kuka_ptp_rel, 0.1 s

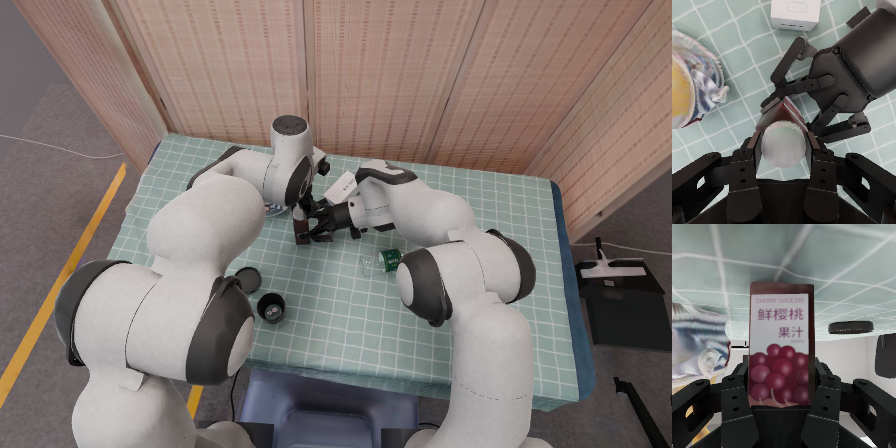R joints 8 47 7 -98 78 112 -7, 585 100 74, -14 93 -33, -99 -15 0, 47. L joints -17 17 3 -114 -1 131 -26, 585 101 166, 0 0 -100, -53 -85 0, 38. Camera 63 7 1041, 48 -1 -88, 3 -100 2

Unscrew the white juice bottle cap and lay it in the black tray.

R: GRIP(7.2)
L: PTP_REL {A1 -1.00, A2 0.01, A3 1.04, A4 -0.02, A5 -0.31, A6 0.04, A7 -8.01}
L: GRIP(0.2)
